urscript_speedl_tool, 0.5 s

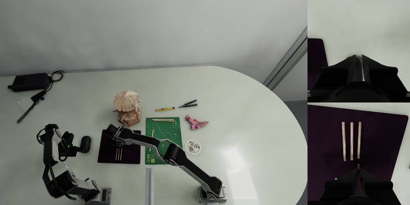R -237 989 373, -35 92 17, -94 -35 -4, 3. L -454 919 287, 0 100 -1, -100 0 0, 12. Camera 1015, -2 83 56, 100 2 0

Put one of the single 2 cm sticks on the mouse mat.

speedl(in_tool([0.002, -0.001, 0.016, 0.00, 0.00, 0.00]), a=5) # right
rq_move(255) # right
speedl(in_tool([0.000, 0.000, 0.000, 0.00, 0.00, 0.00]), a=5) # left
rq_move(220) # left
